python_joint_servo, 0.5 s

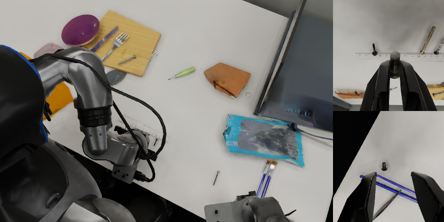R joints -28 -89 47 15 -23 -46 42, 181 -325 45, 1 3 -100, 72 69 3, 39. L joints -98 0 -115 -21 18 63 -69, 187 -41 39, 40 11 -91, -23 97 2, 10. Camera 68 -202 756, 28 21 -94, 60 -80 0
right.servo_j([-0.495, -1.561, 0.827, 0.256, -0.396, -0.796, 0.739])
right.gripper.move(0.039)
left.servo_j([-1.716, 0.006, -2.009, -0.365, 0.309, 1.108, -1.209])
left.gripper.move(0.010)

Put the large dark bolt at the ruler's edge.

right.servo_j([-0.488, -1.575, 0.833, 0.272, -0.401, -0.795, 0.740])
right.gripper.move(0.040)
left.servo_j([-1.710, 0.002, -2.013, -0.366, 0.316, 1.106, -1.207])
left.gripper.move(0.002)
